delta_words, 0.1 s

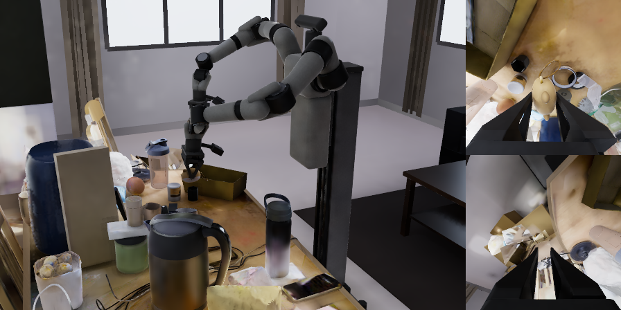R -141 633 2169, 0 100 -1, -36 -1 -93, 21. L -150 707 1746, -9 100 0, 26 3 -96, 39. Camera 845, 0 34 94, 100 0 0

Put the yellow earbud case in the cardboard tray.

R right 0 tipaway 0 close 1 L left 2 up 4 away 23 ccw 5 tipleft 1 close 39
